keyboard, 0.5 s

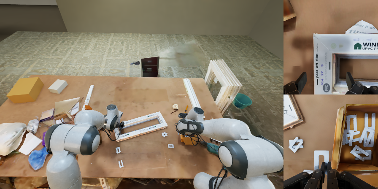R 370 1032 524, -8 100 5, 100 8 -4, 8. L -202 1096 570, 0 100 -1, 94 0 34, 80. Camera 1151, 2 73 69, 100 -2 0

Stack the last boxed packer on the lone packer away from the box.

R> a67 f7 s25 q2 x8
